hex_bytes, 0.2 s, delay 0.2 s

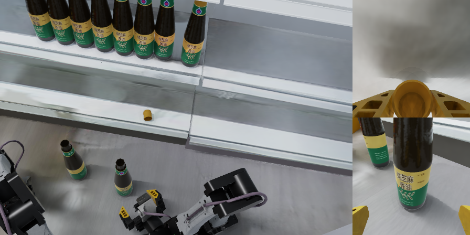R -40 1009 300, -57 25 78, 81 -2 59, 93. L -429 1077 275, 13 91 -40, 96 -1 29, 33. Camera 1108, 8 84 54, 100 -10 0

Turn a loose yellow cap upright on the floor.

7FF8008088047FF80B0008028027FD802808804FFF
